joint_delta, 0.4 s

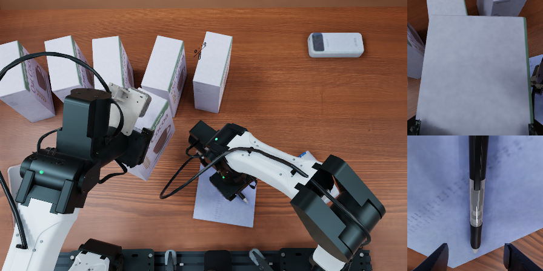R joints 47 107 66 -62 -1 6, 182 -55 43, -17 -16 -97, 65 -76 1, 45. L joints -15 61 67 -58 8 10, 262 160 265, 54 -28 -79, -45 -89 1, 61. Camera 33 26 911, 31 0 -95, -1 -100 -1

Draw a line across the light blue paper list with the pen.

R493542451559471492455 L500500500500500500459
